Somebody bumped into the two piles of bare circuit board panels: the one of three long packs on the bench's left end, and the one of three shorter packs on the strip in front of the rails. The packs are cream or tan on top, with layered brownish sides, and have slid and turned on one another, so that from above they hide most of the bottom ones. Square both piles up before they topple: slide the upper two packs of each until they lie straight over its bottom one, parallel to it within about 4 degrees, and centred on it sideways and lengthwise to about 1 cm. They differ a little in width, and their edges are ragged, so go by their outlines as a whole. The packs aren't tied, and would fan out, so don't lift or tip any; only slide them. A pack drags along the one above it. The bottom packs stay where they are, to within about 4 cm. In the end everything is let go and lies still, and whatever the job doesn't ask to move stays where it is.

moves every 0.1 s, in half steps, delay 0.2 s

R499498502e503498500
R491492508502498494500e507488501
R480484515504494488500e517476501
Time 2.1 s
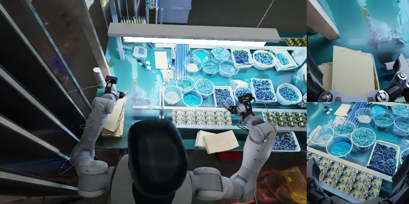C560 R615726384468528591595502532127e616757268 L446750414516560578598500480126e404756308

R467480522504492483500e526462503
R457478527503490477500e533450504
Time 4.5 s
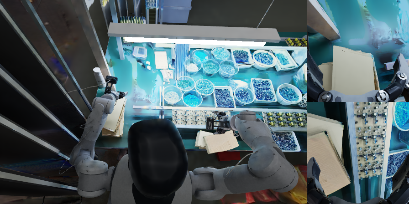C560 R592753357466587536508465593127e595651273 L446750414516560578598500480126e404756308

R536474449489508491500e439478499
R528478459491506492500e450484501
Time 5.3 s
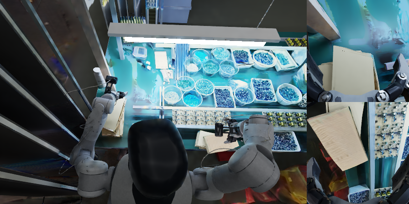C560 R603746341476593527511475596127e576643274 L446750414516560578598500480126e404756308

hold
L507500501e500498503
L528496500498506499500e501494511
L560492499497514495500e504486524
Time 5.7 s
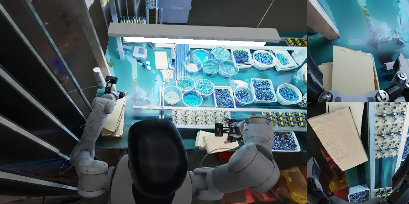C560 R603746341476593527511475596127e576643274 L446750414516560578598499480126e404756308

L587488498495522493500e508478535
L607486494492526494500e509470546
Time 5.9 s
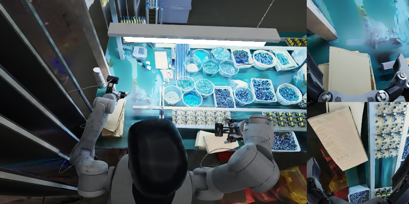C560 R603746341476593527511475596127e576643274 L450749414519561577597498477126e404755310

L625486486491530495500e513462554
L635486476487534497500e513452560
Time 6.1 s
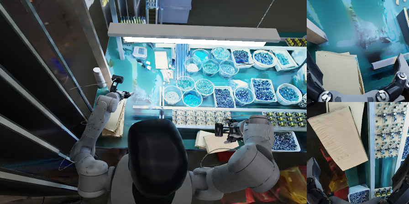C560 R603746341476593527511475596127e576643274 L459748413527562574595495470126e405753313

L639490466484536500500e515442564
L631494457483534505500e517432565
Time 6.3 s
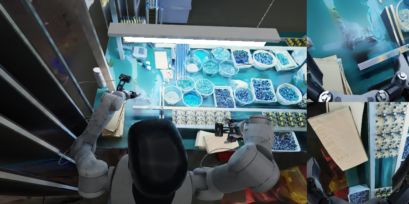C560 R603746341476593527511475596127e576643274 L469747412534563570592492462126e406750317

L617502448481532508500e516424562
L598508446479528514500e516414559
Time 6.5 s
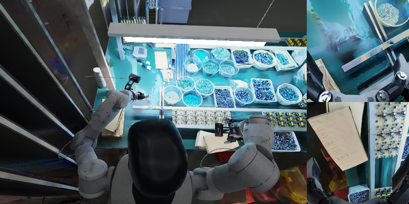C560 R603746341476593527511475596127e576643274 L483746408543567560586488451126e407745323

L576514448478524518500e517404555
L549518452478518524500e518398548
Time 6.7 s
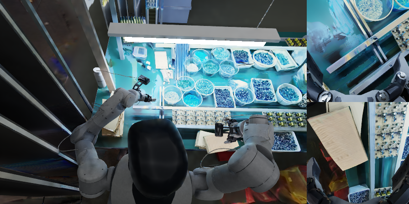C560 R603746341476593527511475596127e576643274 L498747401549574547579485441126e409735331

L520520462479508526500e518394538
L499520473479500529500e517390529
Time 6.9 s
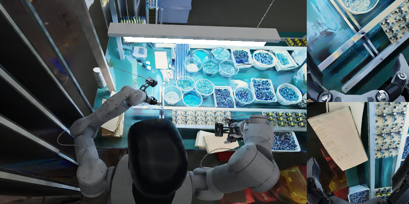C560 R603746341476593527511475596127e576643274 L505749395548580536575484436126e411726336

L476514488480494530500e518386519
L456504500482486529500e515388510
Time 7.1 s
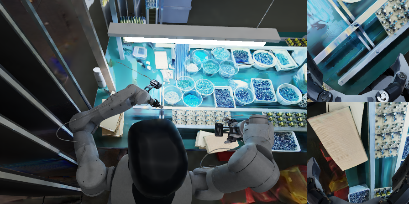C560 R603746341476593527511475596127e576643274 L507751390542587527575484435126e413716339

L440494513486480527500e511392499
L431484524490474525500e510396490
